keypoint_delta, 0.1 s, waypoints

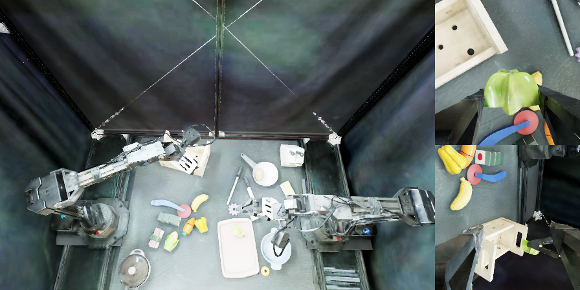R 102 834 171, -81 59 1, -59 -81 1, 58. L -89 904 366, 36 91 20, 72 -14 -68, 41. Camera 1130, 2 90 44, 100 -2 0

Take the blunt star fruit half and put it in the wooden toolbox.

R500500499502503502497496501 L496505529473510509489505480
